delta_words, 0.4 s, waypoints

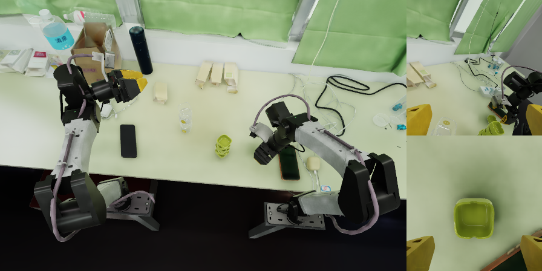R 256 788 361, -12 99 10, 69 1 72, 73. L -176 518 471, 90 0 43, 37 -52 -77, 79. Camera 852, 2 88 48, 100 -2 0

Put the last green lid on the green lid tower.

R left 7 down 44 away 3 cw 1 close 1 L right 0 tipaway 0 close 1
